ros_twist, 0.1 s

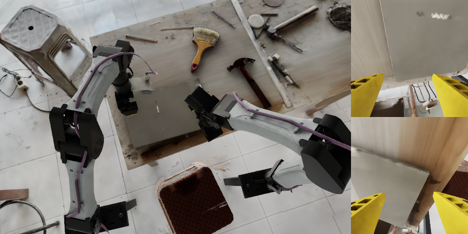R 256 -120 49, 21 8 -98, -93 -31 -22, 91. L 392 131 48, -18 0 -98, -98 -7 18, 94. Camera 62 22 817, 28 -6 -96, -21 -98 0

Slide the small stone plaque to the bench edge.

right_twist: {linear: {x: 0.000, y: 0.000, z: 0.000}, angular: {x: 0.03, y: 0.01, z: 0.03}}
right_gripper: {position: 0.092}
left_twist: {linear: {x: -0.004, y: 0.002, z: -0.004}, angular: {x: 0.02, y: 0.03, z: 0.00}}
left_gripper: {position: 0.094}
